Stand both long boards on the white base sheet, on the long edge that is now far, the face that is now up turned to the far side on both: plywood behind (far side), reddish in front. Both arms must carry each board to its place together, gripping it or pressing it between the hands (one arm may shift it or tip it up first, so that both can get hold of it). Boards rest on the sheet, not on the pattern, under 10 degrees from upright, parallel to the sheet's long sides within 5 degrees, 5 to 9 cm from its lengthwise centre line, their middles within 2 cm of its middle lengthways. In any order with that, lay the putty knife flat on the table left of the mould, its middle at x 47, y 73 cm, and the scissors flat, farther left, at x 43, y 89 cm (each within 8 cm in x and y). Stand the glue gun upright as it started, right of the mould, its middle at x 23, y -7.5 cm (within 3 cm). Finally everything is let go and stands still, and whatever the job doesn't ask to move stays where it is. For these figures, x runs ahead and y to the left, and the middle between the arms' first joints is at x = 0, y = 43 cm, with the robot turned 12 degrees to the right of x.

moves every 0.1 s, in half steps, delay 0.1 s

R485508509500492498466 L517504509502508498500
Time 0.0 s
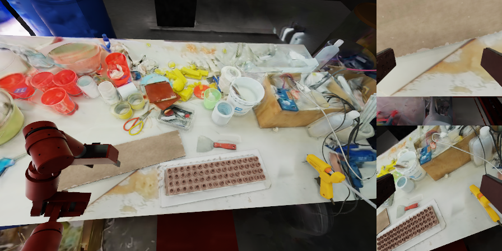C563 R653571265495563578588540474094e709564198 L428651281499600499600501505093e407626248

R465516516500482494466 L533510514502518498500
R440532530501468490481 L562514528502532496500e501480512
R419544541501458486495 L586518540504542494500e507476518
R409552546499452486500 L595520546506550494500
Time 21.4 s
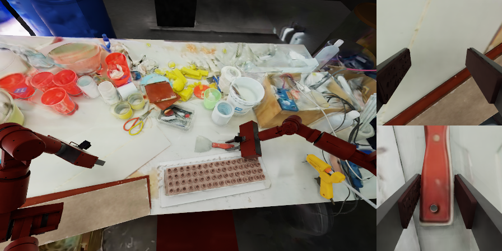C563 R565683315451587505509500600034e654596273 L414662288516599503590486460059e391626235

R488450499 L562486530511526493500
R484442499 L585480542513534491500
R462450495500498500490 L601476549515540489500
R440460492500494500490 L605474551515542487500
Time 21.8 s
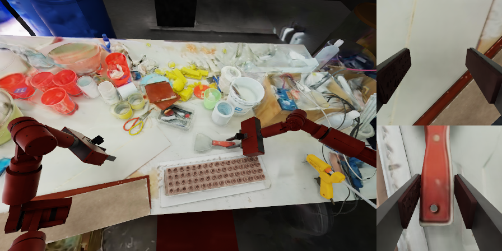C563 R562673315451587505509500600034e652592274 L428659295522597506580486441059e396626240

R423476487500492500490 L609476547515542487500
R417488486502492500490 L613478542517542487500
R415492482500492500490 L616482532517544487500
R415492484500492500490 L617486524517544489500
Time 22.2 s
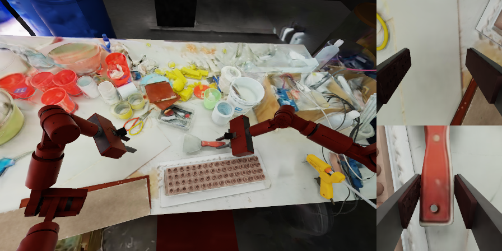C563 R546669312451587502504500600034e640590276 L451655304534594509555488418059e406624248

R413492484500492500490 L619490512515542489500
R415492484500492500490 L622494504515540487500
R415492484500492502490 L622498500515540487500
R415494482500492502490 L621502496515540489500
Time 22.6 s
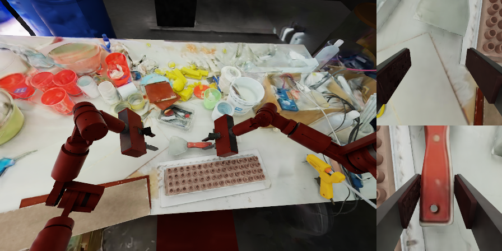C563 R528667310451587500499500600032e623591275 L477653306544589507526495404059e417624253

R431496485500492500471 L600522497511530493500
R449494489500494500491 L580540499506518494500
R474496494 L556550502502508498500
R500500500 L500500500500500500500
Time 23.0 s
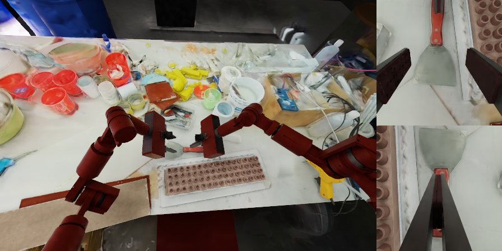C563 R514665307450587497494500600000e609591272 L498660306550587504506501400059e427627255

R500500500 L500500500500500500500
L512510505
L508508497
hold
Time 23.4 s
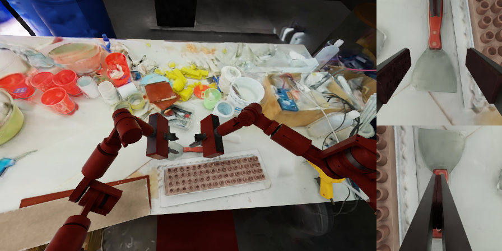C563 R515666308451587498494499600000e608591272 L498660306550587504506501400059e429628255

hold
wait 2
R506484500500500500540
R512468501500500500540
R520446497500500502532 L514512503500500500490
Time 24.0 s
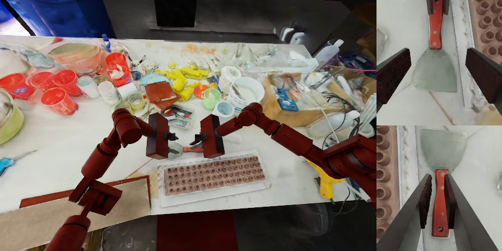C563 R515664307451587497494499600023e610590273 L498660306550587504506501400059e429628255

R525432492500500502512 L526524506500500500490
R515434459499500510500 L536534506
R501440426499500518500 L540540507
R496446412499500522500 L542542505
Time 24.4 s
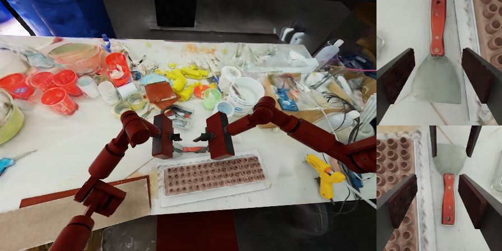C563 R518651300446584497494500600045e620583275 L503665308550587504507501400050e432629255

R492448405500500524500 L542542507
R492450403500500524500 L538536507
R492448403498500524500 L532530504500502500500
R492452409499500522500e540490497 L518516501
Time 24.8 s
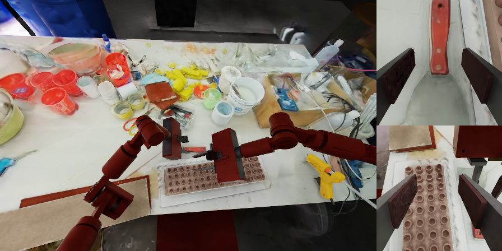C563 R516639279432573496494500600045e635579275 L511673309550587504506501400050e438631254

R491456417501498522500e530488496 L506504500
R494466439501498516500
R499478460499500510500
R499490482
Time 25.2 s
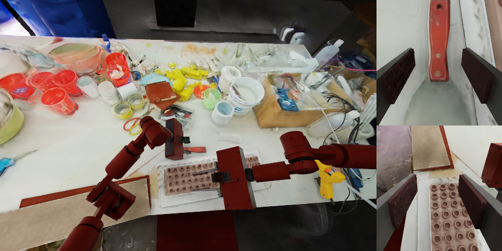C563 R514631263422562495494500600045e641576275 L513675309550587503506501400050e439632254

R500498496
hold
hold
L500518500
L502534500
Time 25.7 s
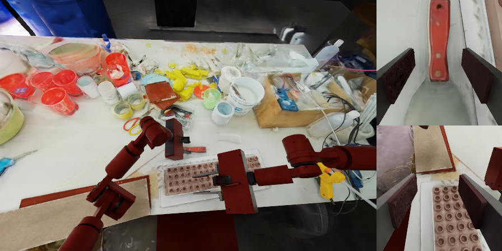C563 R514631262422562495493500600045e641575274 L513675309550587504506501400050e439632254

L502534498
L502526500
L500520500
L500518500
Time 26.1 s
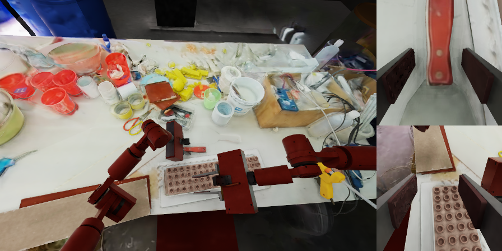C563 R514631262422562495493500600045e641575274 L513681309550587504506501400050e440634253

L500510500
hold
L500500500500500500460
L500500500500500500460
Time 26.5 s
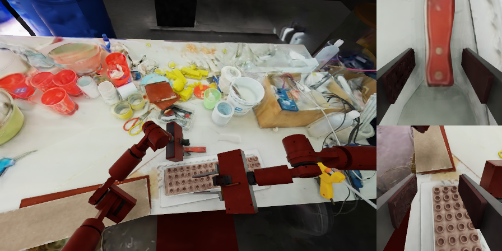C563 R514631262422562495493500600045e641575274 L513683309550587504506501400042e440635252

L500500500500500500465
L500500500500500500469
L500500500500500500469
L500500500500500500469
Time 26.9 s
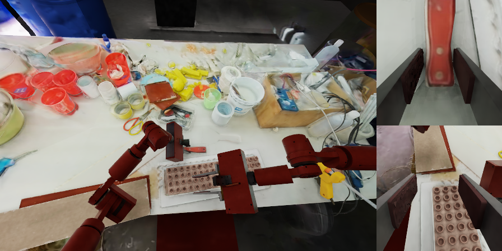C563 R514631262422562495493500600045e641575274 L513683309550587504506501400031e439635252

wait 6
L488496499
L476492498
L454494497
L436496494
L420500493500498502490
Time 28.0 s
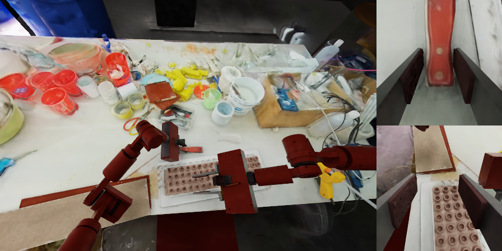C563 R514631262422562495493500600045e641575274 L506682309550587504505501400031e434636251

L412500492500496500490
L411500488
L411500486500496500490
L411500482500494500490
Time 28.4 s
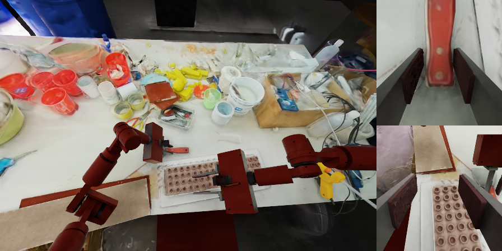C563 R514631262422562495493500600045e641575274 L488682307550587505508501400031e422638247

L411500476
L414500472500496502490
L416500468500494502490
L416502466500494500490
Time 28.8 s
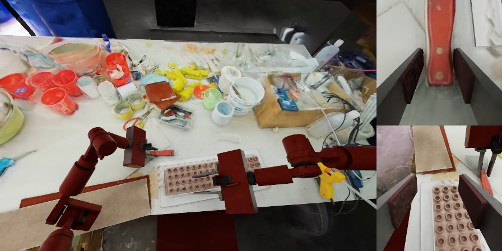C563 R514631262422562495493500600045e641575274 L467681301549587507512501401031e407640238

L416502464500494500490
L416502464498494500490
L416500464498494500490
L422500469500494500490
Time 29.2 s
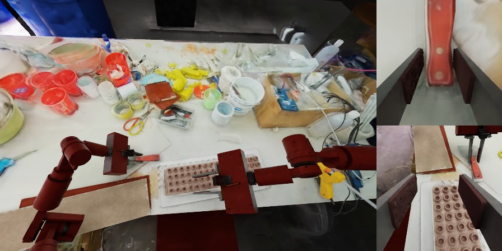C563 R514631262422562495493500600045e641575274 L452682294549587508516501401031e397640229

L430500471500494500490
L451502479
L471504488
L480506493
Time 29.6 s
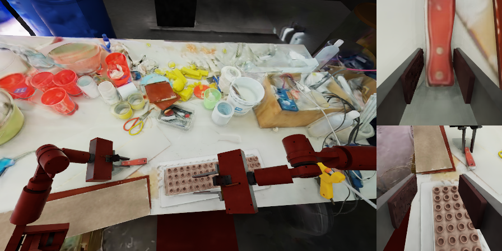C563 R514631262422562495493500600045e641575274 L439682289548587510519501402031e389639221

L482506493
L490504495500500500527
L498502500500500500527
L500500500500500500520
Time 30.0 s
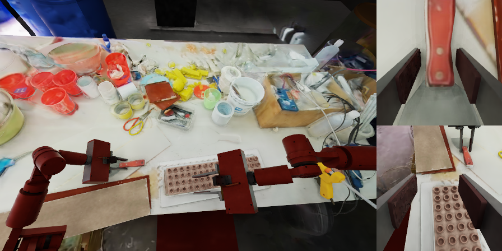C563 R514631262422562495493500600045e641575274 L437683288549587510518501402046e388639219

hold
hold
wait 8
L492482499
L482464499
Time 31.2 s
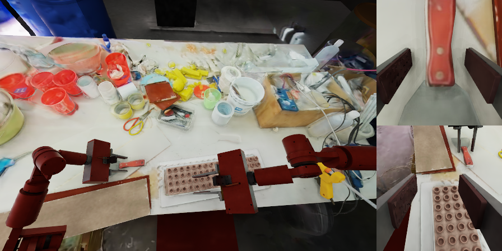C563 R514631262422562495493500600045e641575274 L436682288549587510518500402057e387638219

L461446489504500502500
L441436476504498504500
L419456451508496507500
L406478432511496509500
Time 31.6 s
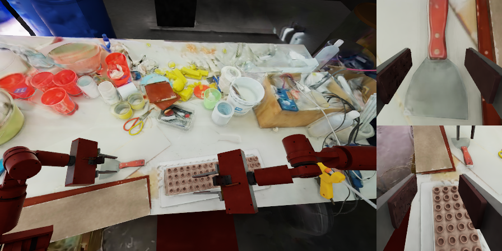C563 R514631262422562495493500600045e641575274 L424670283546587514520505402057e381633212

L401488421511498511500
L401488421511498511500
L401490419511496511500
L401490419511496511500
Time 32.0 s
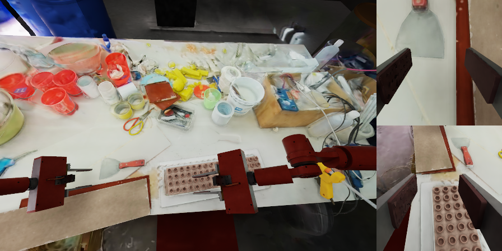C563 R514631262422562495493500600045e641575274 L405667268540589522521515403057e375632194

L401488421511496509500
L403488421511496509500
L403488421511494509500
L403488421511494509500
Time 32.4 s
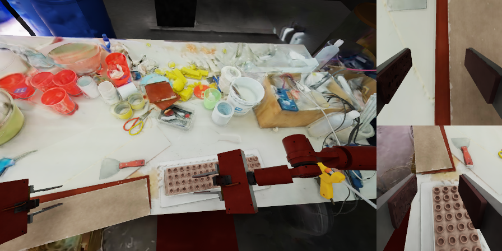C563 R514631262422562495493500600045e641575274 L381664250532589533522527406057e378638179

L405488420513496509500
L407490418515496511500
L428504407527496512500
L449518394539496513500
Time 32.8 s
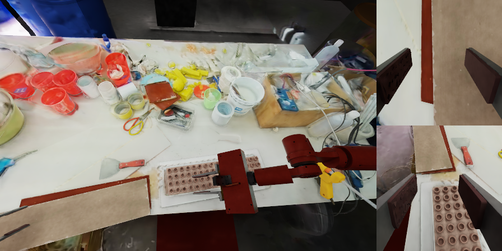C563 R514631262422562495493500600045e641575274 L364662234525587544521539410057e384642172

L479536388547496513500
L503544390553496512500
L514548407553498512500
L517550425551498511500
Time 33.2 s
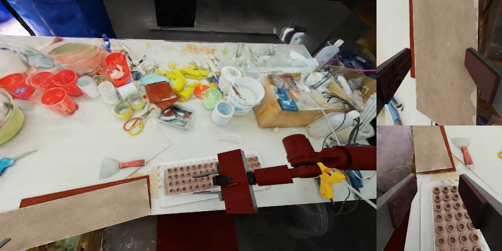C563 R514631262422562495493500600045e641575274 L361671209515564575515574434057e403656161

L516544463538498507500
L514534493526498504500
L506516504514500503500
L502506502
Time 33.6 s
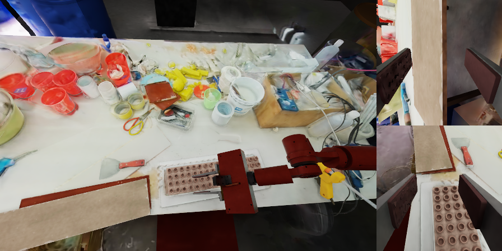C563 R514631262422562495493500600045e641575274 L363678205513548587512586451057e413660158

hold
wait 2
L501506512
L502514526
L505522538
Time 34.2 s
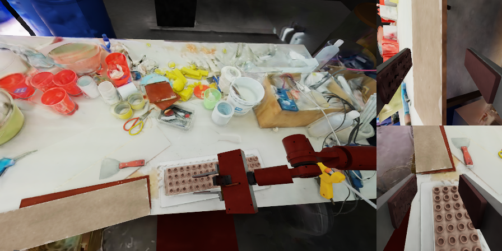C563 R514631262422562495493500600045e641575274 L364679207512547587512587452057e414661160

L507526545
L505522540
L504518532
L503510518500500500460e508502499
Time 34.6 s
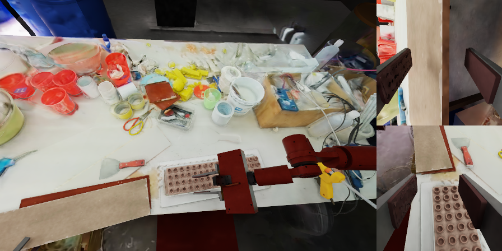C563 R514631262422562495493500600045e641575274 L365684216512547587512587452057e417664165

L502502506500500500460e505500490
L500500498500500500460
L500502498500500500474
L500502498500500500475
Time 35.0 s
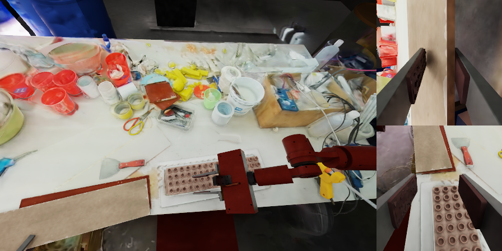C563 R514631262422562495493500600045e641575274 L365684217512546588511587453026e417664165

L500502498498500500475
L500480500
L500460502
L497434512500500500476
L495416522502500500479
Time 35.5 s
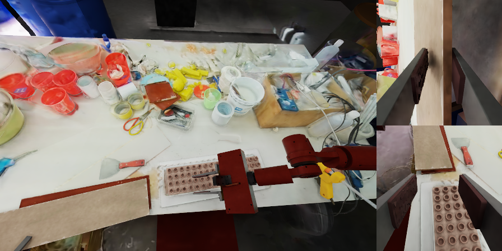C563 R514631262422562495493500600045e641575274 L364678217512547588512587452019e415663165

L492422532484502497484
L492436536464502492489
L497448538453502489492
L503454540449504489493
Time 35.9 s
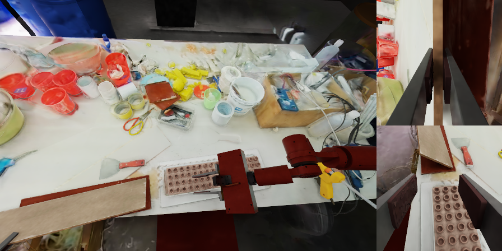C563 R514631262422562495493500600045e640575274 L363662225516564575516573434007e400655167

R482506499 L507458545449506491493
R462512501500498498500 L511462547448506493493
R430520499500494496500 L513466551448508493493
R408528500500492496500 L511470553448510493493
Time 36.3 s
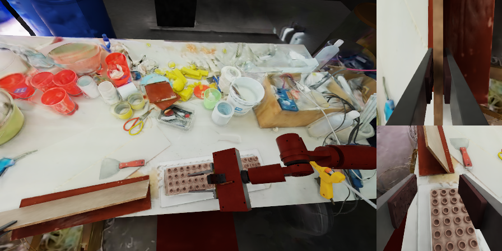C563 R508632263422563495493499600045e635577275 L365655233523585548519544413007e382640172

R396532497500492498500 L510478555450510495493
R392534497500492496500 L510484555452510495493
R410534492498494496500 L507490541462508495493
R431532489 L504492528472506496493
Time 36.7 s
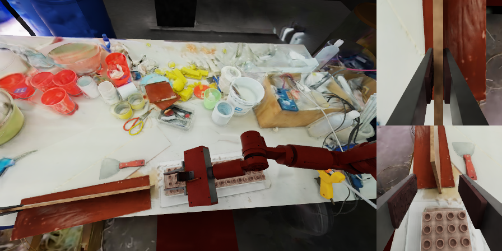C563 R485640263425565490487499599045e612586273 L367652245530595511515506401007e366614182

R446534492 L503496514488504497493
R454536491 L502496504
R459534489
R462532491
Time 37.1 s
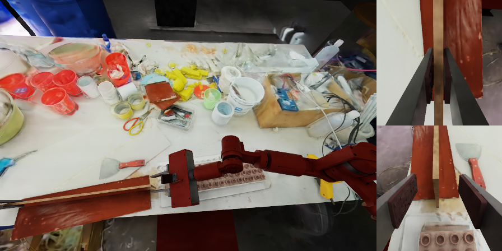C563 R476646263425565490487500599045e602592269 L367652247531595505514500401007e364604186

R466530492e467538482
R470528492e472574476
R482514495500500500460
R496504498500500500460
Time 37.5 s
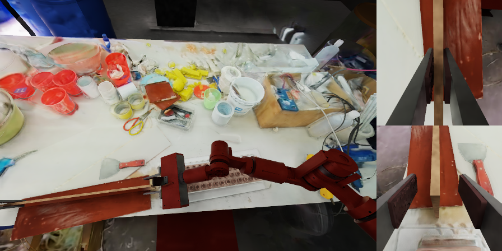C563 R470652262425565490487500599029e595602266 L367651247531595505514500401007e364604186

R500500500500500500471
R500500500500500500491
R498500500500500500494
R500500500500500500494
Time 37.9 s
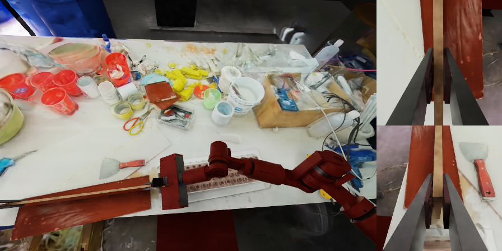C563 R470652261425566490486499599007e595604265 L367651247531595505514501401007e364604186

R500500500500500500494e502492502
Re502490502
hold
hold
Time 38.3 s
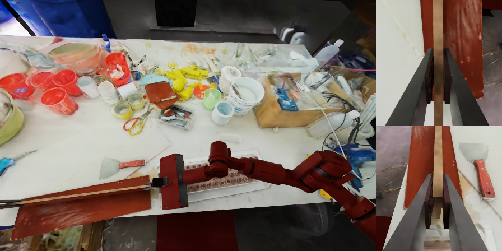C563 R470652261425565490486499599007e595604265 L367651247531595505514501401007e364604186

hold
hold
hold
R504480500 L504480502
R508460503 L508460503
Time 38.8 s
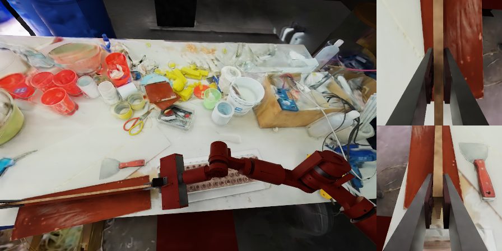C563 R470652261425566490486499599007e595603265 L367651247531595505514501401007e364603186

R520438507 L520438507
R529424512 L531426510
R568450527 L569450523
R602480537 L602480533
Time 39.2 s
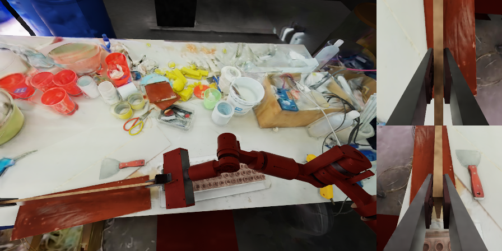C563 R476640263425566490486499599007e601597269 L373638249531595505514501401007e363595188

R615492542 L616496538
R619496544 L618500538500500500493
R619496544500500498494 L618500538
R619496542 L618500536
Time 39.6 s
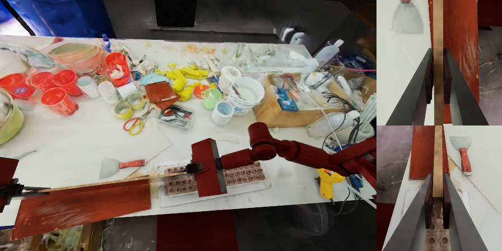C563 R503638273426566490486499599007e627597275 L401637258531595506514501401007e364580192

R619498542 L618500536498500498493e533372542
R619498542 L620500538e547372553
R619498544 L618498538
R621498542500498500494 L620502538
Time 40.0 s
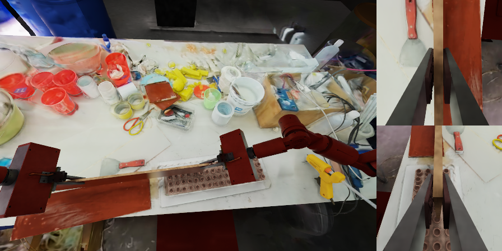C563 R525637280426566490486499599007e647597274 L423636265532595505514501401007e371560201

R622498540 L620502536
R620498540 L620502536
R620498540 L618504538500500500493
R620498540 L618504538e579470577
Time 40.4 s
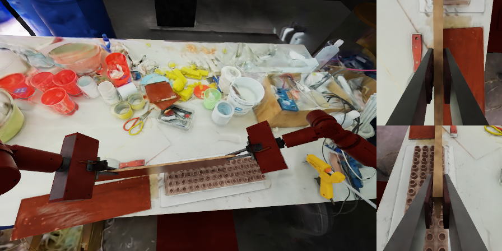C563 R551637288426567489485500599007e666599268 L449637273532594505515500401007e386545217

R620498540 L620502538e583480574
R620498540500500498494 L620502538
R620496538 L620502538502500500493
R620498538 L620502538
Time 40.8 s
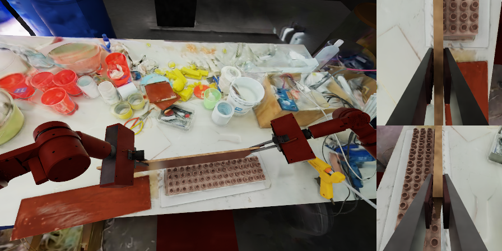C563 R579636298427567489484499599007e681598260 L477637282533594506515501401007e408540234

R620498540 L620504536
R620498540 L620504538e590522556
R602508533 L602514533e575532551
R584518526 L584524528500500498493
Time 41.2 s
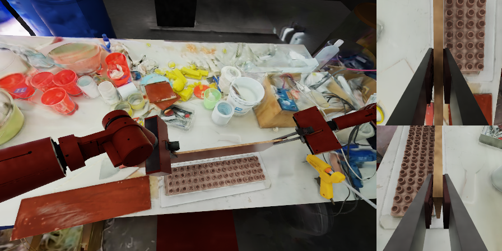C563 R601636305427567489484499599007e687598256 L499637289533594506516501401007e425541244

R545542513 L545546515
R514562503 L514564503
R502554498 L502552500
R500536498 L500538500
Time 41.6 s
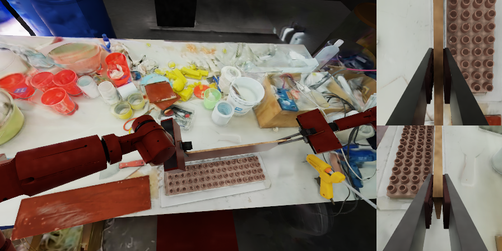C563 R609646308427567489484499599007e688600254 L508647292534594506516501401007e433546250

R500526500 L500528502
R500522500 L500522502
R500512498 L500512502
R500504498
